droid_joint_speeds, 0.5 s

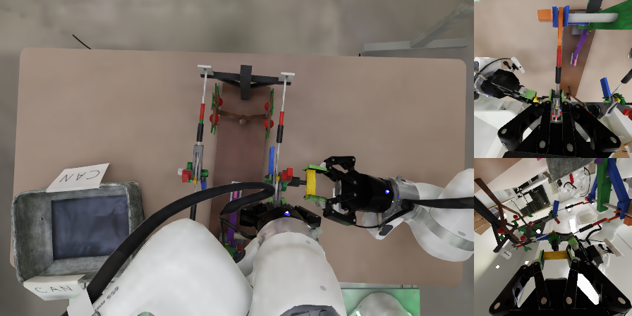R joints 4 -2 -3 -154 108 83 49, 419 -138 221, 19 95 25, -95 11 30, 56. L joints -23 1 -31 -105 11 115 130, 381 -68 247, 21 -2 -98, 11 99 0, 18. Camera 455 -8 852, 2 2 -100, -1 -100 -2

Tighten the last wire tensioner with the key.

[0.03, -0.19, 0.04, -0.12, 0.16, 0.22, 0.72, 0.81, -0.02, -0.09, -0.01, -0.15, 0.11, 0.16, -0.10, 1.00]
